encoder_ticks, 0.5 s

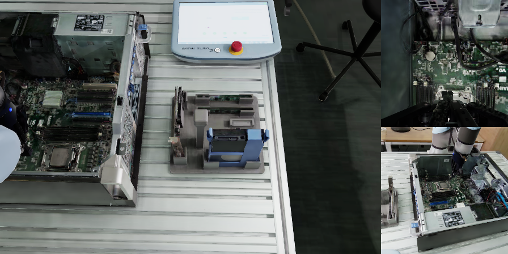R joints 68 -104 136 -118 -93 69, 326 0 94, -11 0 -99, 99 0 -11, 0. Camera 60 -361 734, 46 2 -89, 2 -100 -1
2825,870,3599,710,994,2830,0

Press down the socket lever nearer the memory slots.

2860,838,3597,694,1014,2863,0
